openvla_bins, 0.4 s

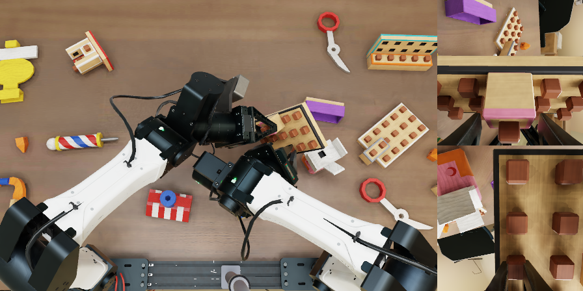R 143 12 754, 56 -44 70, -50 -86 -14, 13. L 92 -32 737, 87 1 50, 50 -14 -86, 44. Camera 896, 1 -29 -96

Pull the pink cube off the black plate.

128 128 128 128 128 128 0 131 128 130 128 128 128 115
